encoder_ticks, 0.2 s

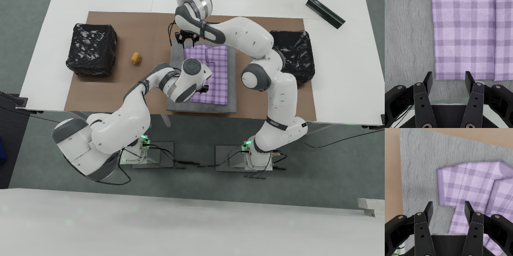R joints 24 40 25 -61 -12 92 37, 525 71 174, -12 -3 -99, 19 -98 0, 56. L joints -9 -38 -54 -141 -26 124 -38, 232 16 172, 19 -4 -98, -6 -100 3, 56. Camera -221 8 1101, 25 1 -97, 5 -100 0
2325,2501,2335,1356,1913,3093,2467,56,1949,1615,1434,442,1749,3456,1616,56

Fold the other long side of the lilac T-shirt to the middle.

2330,2491,2331,1293,1904,3163,2478,56,1951,1613,1420,396,1736,3508,1630,56
